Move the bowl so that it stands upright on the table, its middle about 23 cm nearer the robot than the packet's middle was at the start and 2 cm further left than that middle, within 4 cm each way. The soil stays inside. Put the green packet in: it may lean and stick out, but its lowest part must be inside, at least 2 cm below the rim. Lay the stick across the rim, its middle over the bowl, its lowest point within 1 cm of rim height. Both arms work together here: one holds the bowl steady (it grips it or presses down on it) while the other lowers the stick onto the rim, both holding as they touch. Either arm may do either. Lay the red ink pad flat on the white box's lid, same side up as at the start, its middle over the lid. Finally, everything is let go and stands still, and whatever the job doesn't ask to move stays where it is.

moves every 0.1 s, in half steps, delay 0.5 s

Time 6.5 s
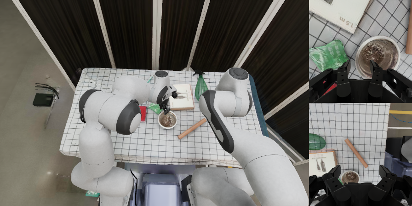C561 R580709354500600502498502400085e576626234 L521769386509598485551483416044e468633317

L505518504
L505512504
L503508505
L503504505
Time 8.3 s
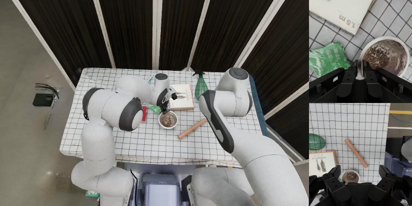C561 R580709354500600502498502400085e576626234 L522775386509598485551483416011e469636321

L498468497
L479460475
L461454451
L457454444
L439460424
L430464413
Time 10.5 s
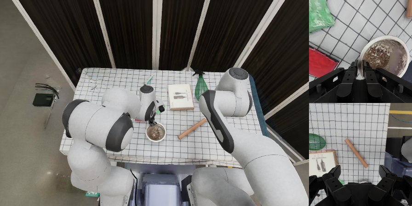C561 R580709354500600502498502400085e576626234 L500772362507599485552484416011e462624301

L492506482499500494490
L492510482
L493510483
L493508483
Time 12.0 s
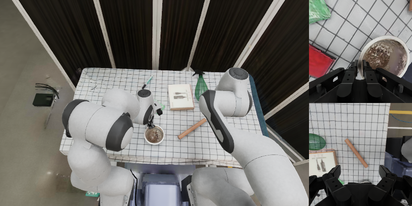C561 R580709354500600502498502400085e576626234 L498775359508599486552483416011e462624301

L498502488
R493508511502494499500 L498502488500502500521
R485518522503490498500 L498502488500502500521
R471534542508480498500 L498502488500502500521
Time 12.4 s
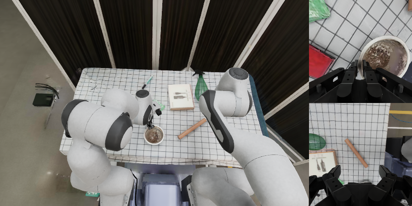C561 R580709354500600502498502400085e576626234 L498775359510598486552483416011e462624301

R458552556508474498500 L499500494500500500510
R454564561507472496500 L502496499
R450570565505470497500 L501482506
R452572569505468497500 L502472508
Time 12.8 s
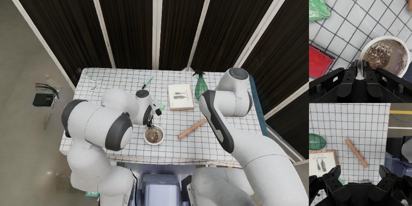C561 R579708355500600504498504400085e576626234 L498775358510598485552482416022e462624301

R451570571507466496500 L500460509
R451570571507466496460 L498438517
R451570571508466493460 L496418525499496498500
R449568572508466493460 L493402529497494499500
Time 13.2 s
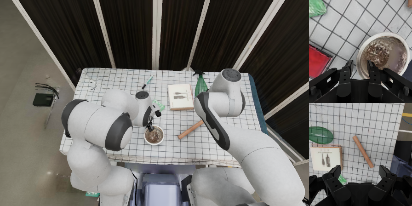C561 R574714363501599510511510401085e577624240 L497776357510598485552482416032e462624301

R450566574508466493460 L493416545495486496500
R451566576508466493460 L493436557492478493500
R451564580508466493460 L491456565489472493500
R452566582508466493474 L492476571486468492500
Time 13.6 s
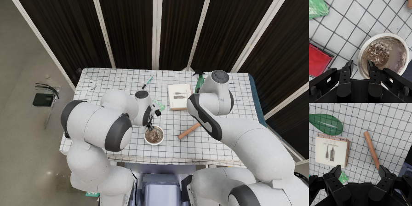C561 R567723373500599516526516405067e578620252 L497773358510598485552482417032e461623299

R451566583508466493489 L497492575485466490500
R449568584509466492500 L502506577482464489500
R449568584509466492500 L518522577482468492468
R446568583509466492500 L533534578482470492468
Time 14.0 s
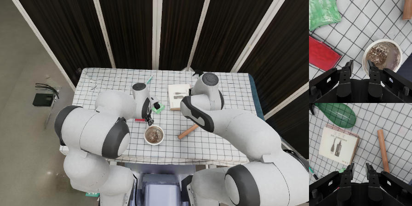C561 R560731382499597523541521411011e577618265 L496764365514598485558479421032e460622296

R446570583509466495499 L545540580484472493471
R445570582509466495499 L545538564485480494487
R445572582510466494499 L542532550489486497500
R444572580510466494499 L539524536493492499500
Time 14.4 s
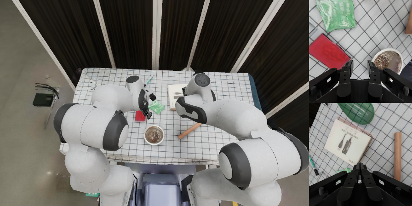C561 R553739393498596528555525420002e574619279 L494764375522596484568473432029e458624302

R437576568509470495499 L531508526496494500500
R432580559507472496499 L524498518497494502499
R427580550507476496499 L518490515497494502499
R447560537505482497499 L512488514498494501499
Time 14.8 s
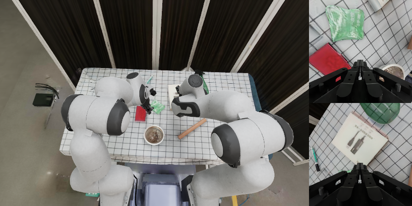C561 R546747403495594533568528432002e572622294 L499770383527594481573467440001e458629313

R454556524504490495499 L511490512
R460550514502494496499 L511490512
R460544507 L511490512
R461542504 L511490512
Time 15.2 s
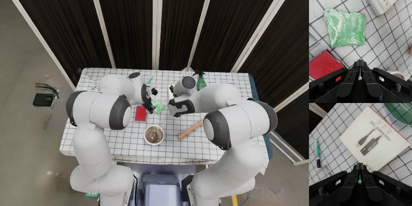C561 R537756410491593537577530443002e569627306 L501773385528594480573466441001e459632317

R466538505 L511490512
R474532508 L511490512
R480528509 L510490510
R484526509 L506494506
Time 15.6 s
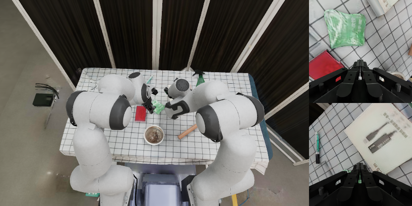C561 R530763411490592537580529447002e564631313 L501773385528594480573465442001e459632317

R484526509
R483526507 L496500498
R482526505 L494500497
R486522508 L496500498
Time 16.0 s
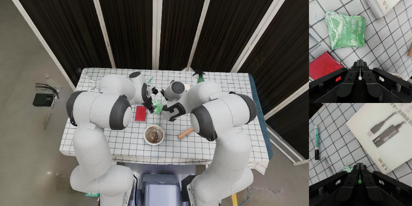C561 R526767410490592537580529448002e561633315 L502772386528594481574466443001e459632317

R491520508
R494516510
R497514511
R499512510
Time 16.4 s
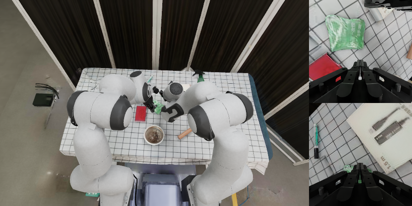C561 R524768410490592537580529448002e559634315 L503771387528594481575466443001e459632317

R499512510
R497512511
R497512511
R497512511
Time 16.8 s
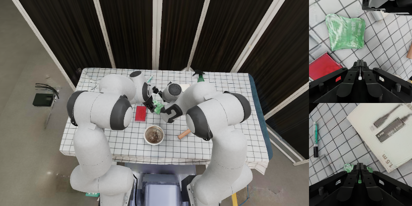C561 R523769410490592537580529448002e558635316 L503771386528594480575466443001e459632317

R496514509
R498514508
R498512508
R497510506
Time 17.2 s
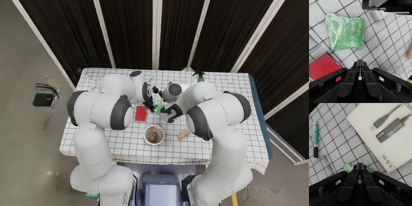C561 R523769410490592537580529448002e558635316 L503771386528594480575465443001e460632317

R497508506
R497508506
R497508506
R498508505
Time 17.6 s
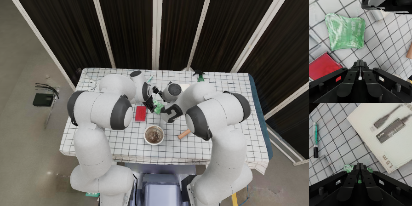C561 R523770410491592537580529448002e558635316 L503771386528594480575465443001e460632317

R498508505
R498508505
R498508505
R498508505
R498508505
R498506504
R498504504
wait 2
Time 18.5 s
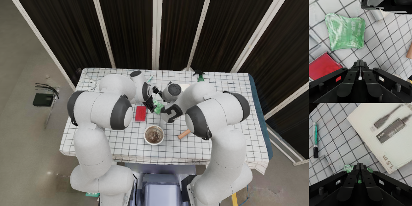C561 R523770410491592537580529448002e557635317 L503771386528594480575465443001e460632317

hold
hold
hold
R502508503500498500499 L499512503
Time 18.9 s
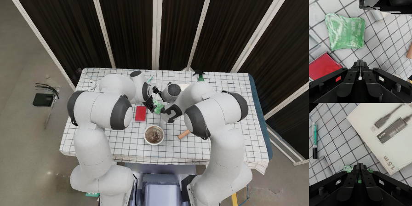C561 R522771411491592537580529448002e557636317 L503771386528594480575465443001e460632317

R503520510 L499526507
R503534517 L500540512
R505544525 L500548516
R506538522 L499544519
R506534522 L500538516
R506530519 L499532514
R507524517 L498526513505502502499
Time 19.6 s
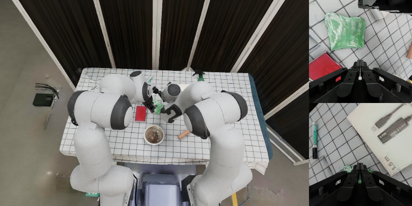C561 R522772411491592538580529448002e556637319 L503773386528594479575465444001e460633318

R508522514 L497524511505504502499
R507514512 L497518511505504502499
R506512510 L496518509505504502499
R508510509 L496516509505504502499
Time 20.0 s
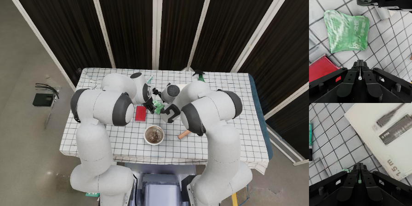C561 R522778414491592537580529448002e555641322 L503778387529593478575464445001e460636322

R507510508 L496516509505504502499
R507510508 L494518510505504502499
R507510508 L495518512505504502499
R507510508 L495518512505504502499
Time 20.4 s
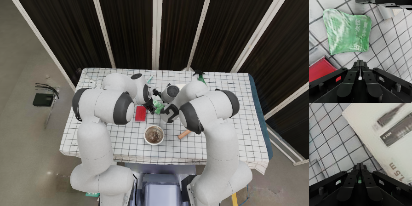C561 R523781415491592537580529448002e554643324 L503780387528593478575464445001e460637324

R507510508 L495516512505504502499
R507510508 L496512509505504502499
R507508508 L496510509507504501499
R506504506 L496508509507504501499
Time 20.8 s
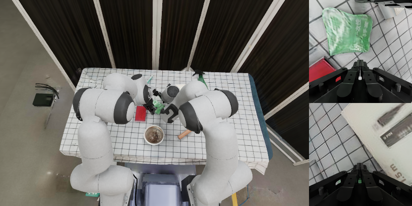C561 R523782415491592537580529448002e553644325 L503781387528593478576464445001e460638325

R506502506 L496506509507504501499
R507500505 L495506507505504502499
R507500505 L495506507505504502499
R507500505 L495506507505504502499
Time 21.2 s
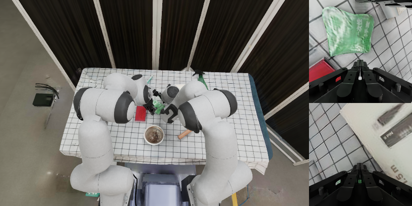C561 R523783415491592537580529448002e553645326 L503782387528593477576464445001e461638325

R507500505 L495506507505504502499
R505500504 L495506507505504502499
R505500504 L496506505
L497506502
L498504501
R496502500 L497504499
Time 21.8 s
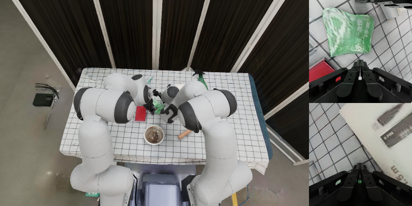C561 R523783416491592538580529448002e553645326 L503782388528593478576465445001e461638325

R495502498
R495502498
R497502499
hold
